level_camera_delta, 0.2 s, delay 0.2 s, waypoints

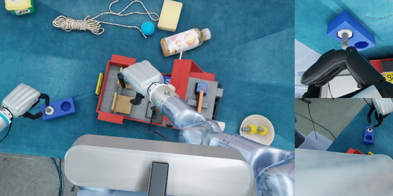R -53 856 159, -59 67 -44, -50 13 86, 40, tips -34 96 116, -52 127 135, -53 87 95, -55 85 65, -70 83 53. L -351 1038 140, 55 77 -32, 49 0 87, 29, tips 22 99 116, 44 118 138, 38 76 82, 48 74 63, 62 70 51. Camera 1112, 0 99 17, 100 0 0

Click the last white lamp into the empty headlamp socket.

R500500500500502500506t501501499i500499500 L502506500500500500498t500500500i500500500
